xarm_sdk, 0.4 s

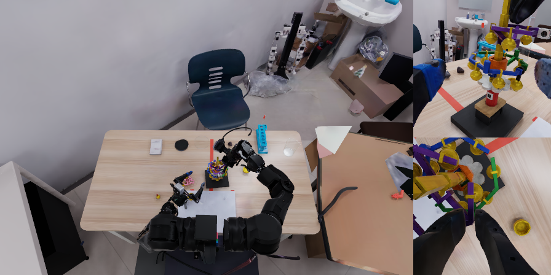R 372 -54 205, 16 32 -93, 87 -48 -1, 4. L 303 77 172, 72 -65 24, -68 -72 9, 80. Camera -139 9 1249, 53 2 -85, 1 -100 -2
right.set_servo_cartesian([371.8, -53.9, 205.4, -179.2, -21.0, 60.7])
right.set_gripper_position(42)
left.set_servo_cartesian([303.3, 77.0, 171.5, 19.7, -74.9, 117.6])
left.set_gripper_position(747)

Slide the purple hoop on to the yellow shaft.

right.set_servo_cartesian([371.7, -52.1, 204.9, -179.2, -21.1, 61.0])
right.set_gripper_position(0)
left.set_gripper_position(751)
